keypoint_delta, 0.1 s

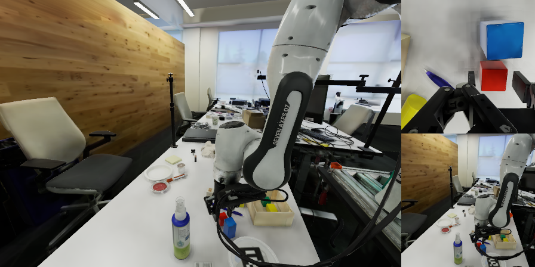R 84 459 417, -1 100 2, -95 0 -31, 50. Camera 486, 0 33 94, 100 -1 0

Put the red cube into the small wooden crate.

R500506498497499495506500498
